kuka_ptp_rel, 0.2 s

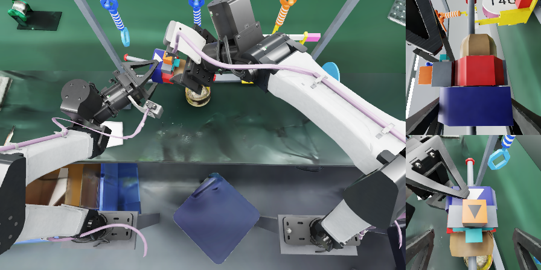R joints 37 109 98 -29 -26 -32, 378 71 251, 28 76 -58, 96 -22 17, 82. L joints -10 92 31 62 39 97, 378 135 217, 65 -76 1, 11 8 -99, 60. Camera 55 3 715, 30 2 -95, 2 -100 -2

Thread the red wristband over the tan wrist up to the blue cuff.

R: PTP_REL {A1 -0.09, A2 0.02, A3 -0.01, A4 -0.02, A5 -0.05, A6 -0.06}
R: GRIP(84.0)
L: PTP_REL {A1 0.12, A2 0.02, A3 0.03, A4 -0.02, A5 0.12, A6 -0.01}
L: GRIP(19.7)
